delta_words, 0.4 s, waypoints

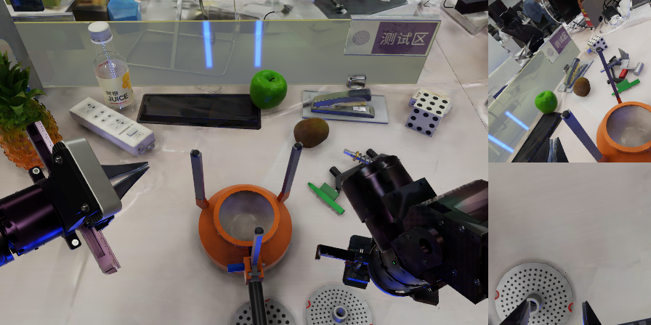R 175 503 237, 9 94 33, 97 0 -24, 34. L -120 357 295, 73 15 66, 47 58 -66, 0. Camera 604, 0 76 65, 100 0 0

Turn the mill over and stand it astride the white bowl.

R left 50 down 29 near 33 cw 8 open 1 L right 13 down 2 away 2 tipnear 5 cw 12 tipright 14
